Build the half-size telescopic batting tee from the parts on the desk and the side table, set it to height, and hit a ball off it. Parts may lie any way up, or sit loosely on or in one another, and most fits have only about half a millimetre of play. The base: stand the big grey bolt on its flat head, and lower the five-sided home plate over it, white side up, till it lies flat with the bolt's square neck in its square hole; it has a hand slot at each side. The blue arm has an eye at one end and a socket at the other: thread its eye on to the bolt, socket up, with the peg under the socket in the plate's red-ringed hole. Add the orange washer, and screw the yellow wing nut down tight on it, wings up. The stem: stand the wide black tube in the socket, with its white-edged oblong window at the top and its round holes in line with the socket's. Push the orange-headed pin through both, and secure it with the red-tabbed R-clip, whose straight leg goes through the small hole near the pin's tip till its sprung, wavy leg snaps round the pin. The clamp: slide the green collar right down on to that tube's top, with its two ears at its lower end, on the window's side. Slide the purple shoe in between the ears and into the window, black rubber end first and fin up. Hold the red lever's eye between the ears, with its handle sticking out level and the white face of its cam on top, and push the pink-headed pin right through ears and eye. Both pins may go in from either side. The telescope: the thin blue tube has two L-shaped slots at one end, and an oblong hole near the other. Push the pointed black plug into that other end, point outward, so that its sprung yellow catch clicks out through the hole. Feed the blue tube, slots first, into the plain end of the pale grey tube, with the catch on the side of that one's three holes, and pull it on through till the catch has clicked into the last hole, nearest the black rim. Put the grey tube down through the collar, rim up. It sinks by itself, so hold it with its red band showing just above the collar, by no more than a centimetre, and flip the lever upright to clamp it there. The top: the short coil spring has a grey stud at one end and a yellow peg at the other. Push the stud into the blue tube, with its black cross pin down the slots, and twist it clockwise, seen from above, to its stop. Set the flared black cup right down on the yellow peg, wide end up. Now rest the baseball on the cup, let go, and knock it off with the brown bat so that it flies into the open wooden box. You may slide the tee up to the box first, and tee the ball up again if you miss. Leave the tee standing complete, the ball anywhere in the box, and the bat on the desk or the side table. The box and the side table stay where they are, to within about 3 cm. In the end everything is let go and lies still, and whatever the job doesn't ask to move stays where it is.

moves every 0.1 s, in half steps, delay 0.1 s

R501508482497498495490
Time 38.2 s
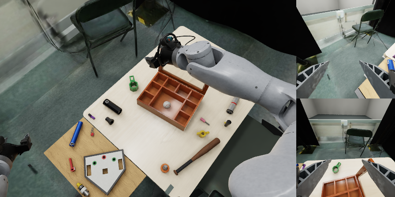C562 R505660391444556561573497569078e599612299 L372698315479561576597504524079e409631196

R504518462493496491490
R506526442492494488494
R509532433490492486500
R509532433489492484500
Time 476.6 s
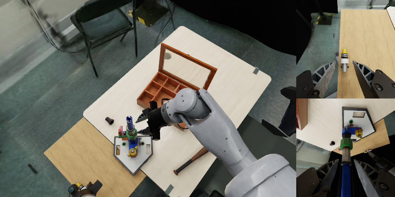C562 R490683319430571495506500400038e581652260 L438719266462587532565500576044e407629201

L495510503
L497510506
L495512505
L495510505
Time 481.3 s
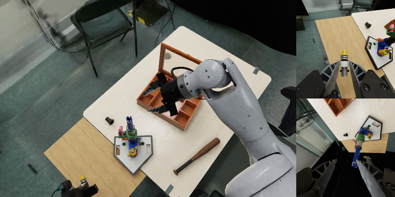C562 R500656332427568499533534412049e589644275 L444703270497586552590480539024e399609187

R517470529527476507500 L507476505510532490490
R506478511525474508500e517484509 L507478505508532489490
R494488487523472510500e518486499 L509478506508534489490
R490498478523474508500 L505478507510534490490
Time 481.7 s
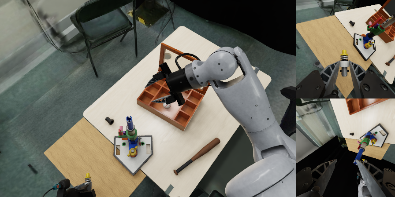C562 R502650336423564497546552428049e591641278 L448698271519581555594469513023e399601182

R477504457521472510500 L507478507510534490490
R468506448520470512500 L507478507508532489490
R463512441513476508500e515494484 L507480507508528491490
R462516439507482505500e518490487 L503484507507524493490
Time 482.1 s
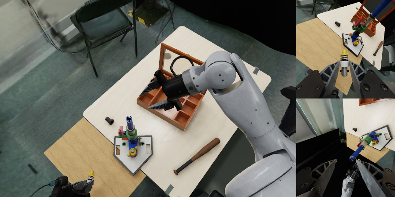C562 R497650328420559491554566447049e592641275 L451694272539575553591461488023e399599181

R465520433506482503500 L505486505505522493490
R477512457504488503500 L501492504503512494490
R475510459503490505500 L505492507505514495490
R468514450505488505500e504500489 L510488504505520493490
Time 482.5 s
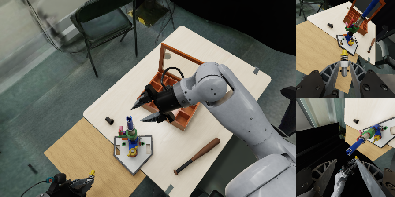C562 R491653318420558486557569456049e594641273 L452691273550572549587457474023e399598182

R460518434503484507500e504502489 L509484506505522493490
R477512457502490502500 L505490505505514495490
R477514457501490504500 L505492507505514495490
R468520450503488505500 L510488504505520493490
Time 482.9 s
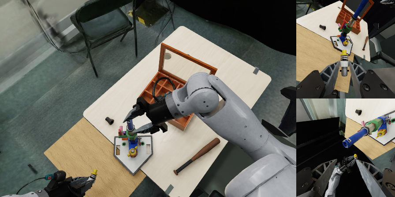C562 R485655308419556481558572462049e594642271 L453689273559567544581454462023e398599184

R460524436503486507500 L511484508505522493490
R473512459501490504500 L507490507505514495490
R475516457499490504500 L507490507505514495490
R470526452501488504500 L510488504505520493490
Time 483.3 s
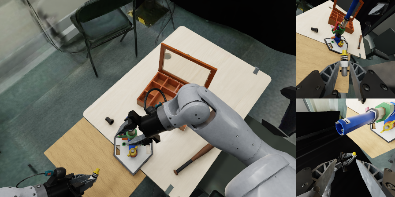C562 R479660299420554476559574468049e592644268 L455686274567563538573452451023e398601187

R463532441501486506500 L511486506508524491490
R476520461499492504500 L505490507505514495490
R478522464497494504500 L505490507503514494490
R476528463499492504500 L510488504505518493490
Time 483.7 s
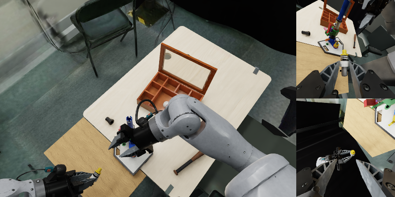C562 R474665290420552470559576474049e589647265 L457684274575559531563451440023e397603191

R475528457499490504500 L509490506505516495490
R479522468500494502500 L508492503503514494490
R485514479e496502499 L506494503503510496490
R489512482500496502500e498500502 L505494505505510497490
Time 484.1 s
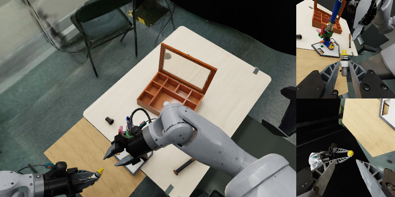C562 R469669284421551467559577477049e586649263 L458682274580555524555450433023e397605194

R492514485 L508490503505514495490
R490510486500496502500 L506492503503514494490
R490506486 L506492503503510496490
R492508488500496502500 L506494503503510496490e502514511
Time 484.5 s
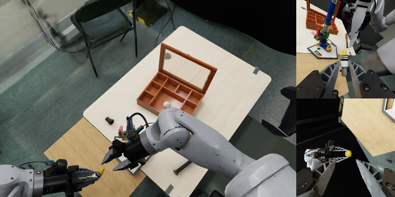C562 R468672281421550465559577478049e586649262 L459680275583552519548450428023e397606198

R493506491 L506494501503510496490e503514509
R494504497 L508494501503510494490
L510492500503514494490
L506496501503510496490
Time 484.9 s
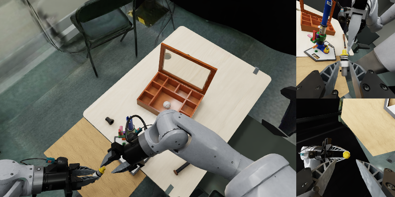C562 R467673279421550464559578479049e585650262 L460679275586549514541450423023e397608200

L503498505
hold
hold
hold
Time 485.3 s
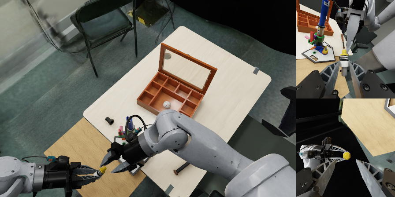C562 R467673279421550464559578479049e584650262 L460678275587548512538450422023e397609201

hold
R487510494500500500485
R476516488502498500485
R480510486500498500491
R481508491
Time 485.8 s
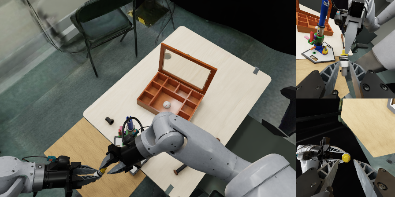C562 R464675278422550463559578480035e582651261 L461678275587548512538450422023e397609202

R483510493
R483508493
R487508494
R490506496
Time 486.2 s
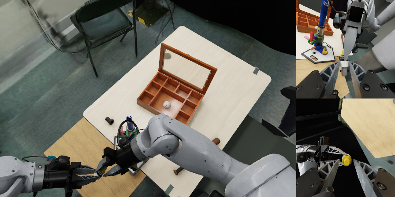C562 R461677276422550463559578480035e580653261 L461678275587548511538451422023e397609202

R490506496
R489506496
R487506494
R492504497
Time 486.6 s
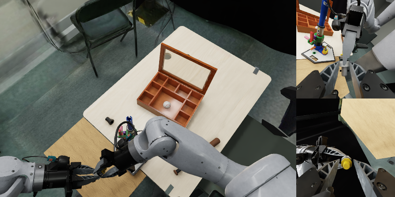C562 R459678275422550463559578480035e578653260 L461678275587548511538451422023e397609202

hold
hold
hold
hold
R500500500500500500465
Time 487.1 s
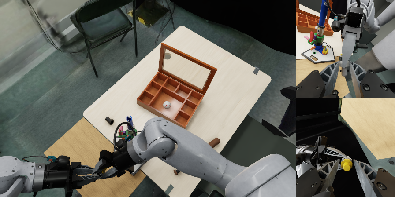C562 R458678275422550463559578480035e577654260 L461678275587548511538451422023e397609202

R500500500500500500465
R500500500500500500477
R500500500500500500477
R500500500500500500477
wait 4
L500500500500500500514
L500500500500500500510
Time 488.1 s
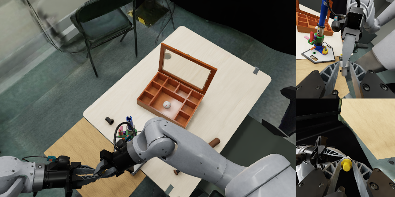C562 R458678275422550463559578480024e577654260 L461678275587548511538451422024e397609202

L500500500500500500508
hold
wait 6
L488494498
L476488496
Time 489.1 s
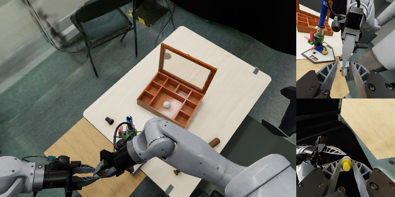C562 R458678275422550463559578480024e577654260 L461678275587548511537450422032e397609201

L466484498
L468484499
L472486499
L476490498
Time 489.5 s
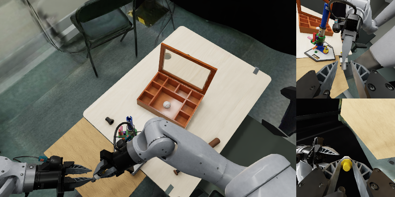C562 R458678275422550463559578480024e577654260 L456675274587548511537450422032e396607200

L486494500
L488496500
L486494500
L482492501
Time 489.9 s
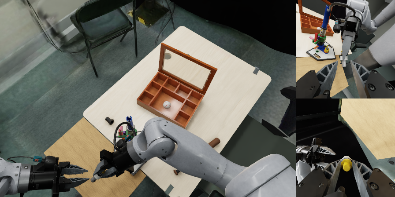C562 R458678275422550463559578480024e577654260 L453674274587548511537450422032e396606199

L484492501
L484494499
L490496498
L494498501
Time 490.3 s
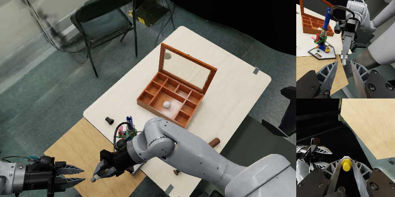C562 R458678275422550463559578480024e577654260 L450672274587548511537450422032e396605199

hold
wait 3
R506498503505500505490
R511496506512500510490
R523496506520498516490
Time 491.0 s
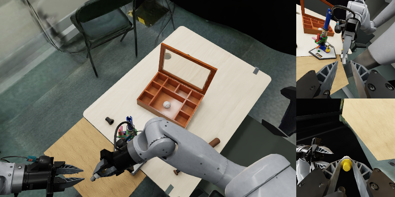C562 R458678276420549465557580482024e579653259 L450672274587548511538451422032e396605199

R531494507525496520490
R537496506527496523490
R539496507527498523490e559466486
R539498507527498523490e563460501
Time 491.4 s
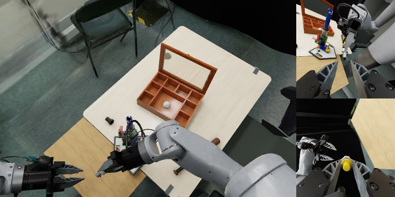C562 R463675279413541472543591500024e586650255 L450672274587548511538451422032e396605199

R541500507529496519490
R542500505529496521490
R539496507529494523490e550458517
R537498508527494519490e547456532
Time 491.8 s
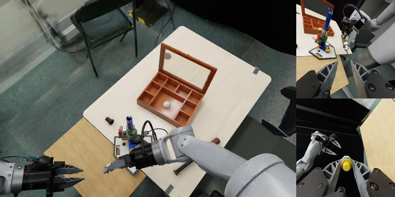C562 R470673281407529478525595521024e596643254 L450672274587548511538451422032e396605199

R537500508531492518490
R535496510531490518490
R533496512530488517490
R528490515530486515490
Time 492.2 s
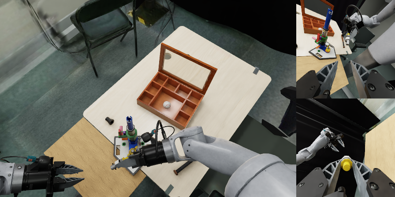C562 R476671283404519478508590543024e603636260 L450672274587548511538451422032e396605199

R525488519530484513490
R523484520532482514490
R521484522532482514490
R517482521533480512490 L509500510506496499511
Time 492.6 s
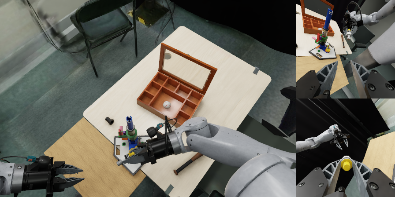C562 R481667286406514470492578562023e604633266 L450672274587548511538451422032e396605199

R514480523533480510490 L517500521511492498511
R512476524533478508490 L531498534519488495506
R510476524532476505490 L541498544525482494500
R508474526532476503490 L547498547528480493500
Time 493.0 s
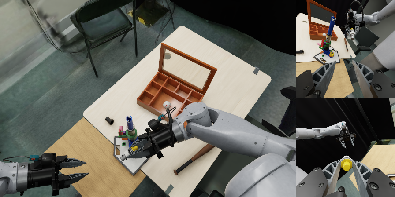C562 R484663289410516459476561575023e604631274 L453672280586545524543459420042e396606198

R506474525532476501490 L549498547528480491500
R502472525532476501490 L550498549530480491500
R500472524533474499490 L555498548530482493500
R500470524531474499490 L555498548528482493500
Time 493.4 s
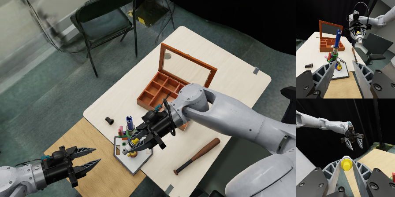C562 R486658293419525447461543581023e600629284 L462671292582534546555475420042e398609197

R500468526531474499490 L554498550528480491500
R500470526531476499490 L554498550530480491500
R498470526531476499490 L557498548530480491500
R498472524531474499490 L555498546528482491500
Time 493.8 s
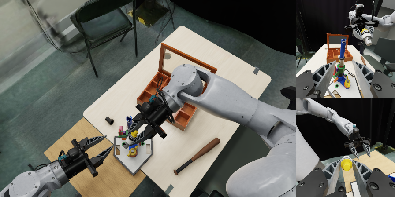C562 R486653297430538439445526580023e595626293 L470670303575518564566490425042e400617200

R496472526531474499490e468468555 L551500545526482490500
R494474525531474499490e468462555 L541502535519486493500
R499478528531472497490 L534502524513490494500
R498480526529472497490 L518500513507494495500
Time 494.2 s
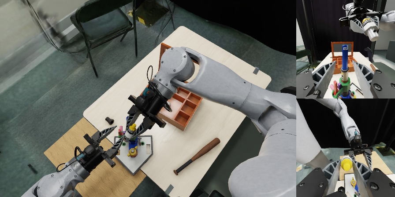C562 R487649301444553436431512571023e589622303 L479670312567503574574500433042e404626204

R494482523529472497490 L510500502
R492484523529472497490e464456545
R492486523529472497490e472434548
R497488528529472495490
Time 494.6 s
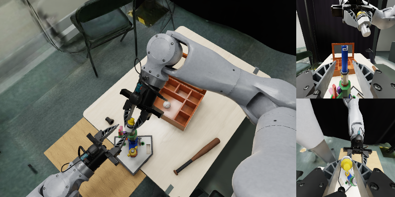C562 R486647305459567438417501556023e581616311 L480670313566501575575500434042e406628205

R497490528529472495490
R496492526527472495490
R496494524527472495490
R496496526527470495490
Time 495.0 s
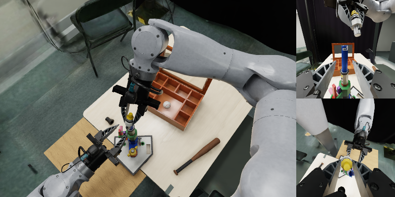C562 R486647309474579445408496538023e575603318 L480670313566501575575500434042e406628205

R496500526530470493490
R494500525530472493490
R494498521528470493490
R494500521526470492490e462444510
